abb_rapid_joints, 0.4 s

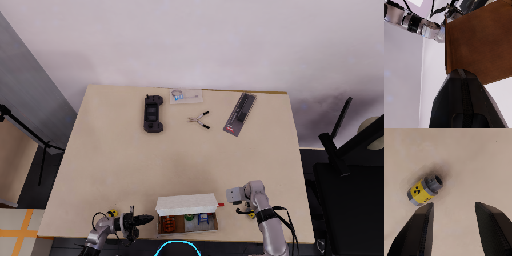R joints -103 -78 98 12 18 9 78, 296 -250 108, -1 -3 -100, 99 13 -2, 35. L joints 4 68 3 -14 99 -20 68, 197 121 157, 22 -97 6, 82 15 -55, 0. Camera 67 -23 1098, 48 1 -87, 5 -100 2
T_ROB_R: MoveAbsJ [-102.7,-78.3,98.2,11.9,18.0,9.5,78.0], vmax, fine, tool0;
T_ROB_R: g_MoveTo 34.6;
T_ROB_L: MoveAbsJ [4.1,67.7,3.0,-14.1,98.6,-19.6,68.5], vmax, fine, tool0;
T_ROB_L: g_MoveTo 0.0;

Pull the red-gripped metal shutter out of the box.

T_ROB_R: g_MoveTo 33.5;
T_ROB_L: MoveAbsJ [-13.0,83.1,-2.0,-9.9,84.4,-42.9,58.6], vmax, fine, tool0;
